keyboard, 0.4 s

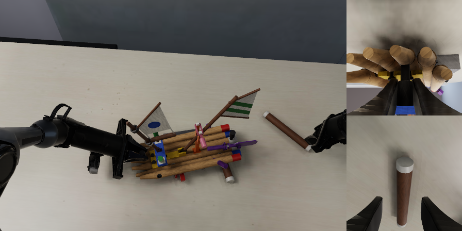R 397 660 370, -21 94 27, -75 2 -66, 40. L -87 677 320, 80 60 2, -2 -1 100, 16. Camera 734, 0 83 55, 100 0 0

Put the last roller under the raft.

R> w1 L> x16
